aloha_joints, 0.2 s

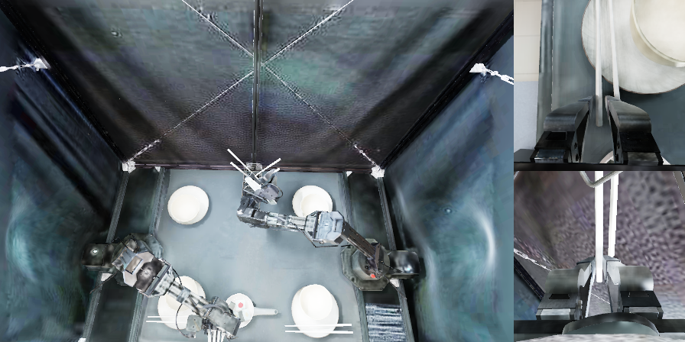R joints -15 41 -21 -81 106 143, 312 -79 209, 84 -54 -4, 48 71 51, 6. L joints -28 32 -4 -14 88 155, -225 162 38, 1 49 -87, 100 -2 0, 12. Camera -206 5 1248, 45 -1 -89, 2 -100 2
[-0.491, 0.555, -0.065, -0.238, 1.532, 2.707, 0.20, -0.257, 0.715, -0.364, -1.406, 1.852, 2.502, 0.09]

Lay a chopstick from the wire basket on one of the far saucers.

[-0.483, 0.541, -0.103, -0.237, 1.567, 2.698, 0.20, -0.258, 0.689, -0.342, -1.404, 1.851, 2.488, 0.00]
